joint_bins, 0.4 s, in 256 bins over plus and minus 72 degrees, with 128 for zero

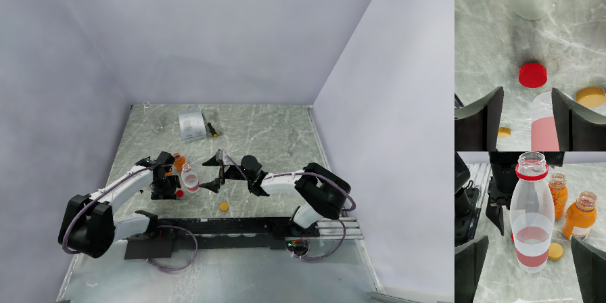R joints 52 93 32 60 -34 0, 187 83 170, 9 100 0, 100 -9 0, 88. L joints -19 70 36 -57 0 -110, 157 215 37, -1 -1 -100, 100 2 -1, 51. Camera -124 8 855, 52 -3 -85, -2 -100 2

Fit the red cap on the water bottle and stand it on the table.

136 144 143 129 135 128 255 128 128 128 128 128 128 146
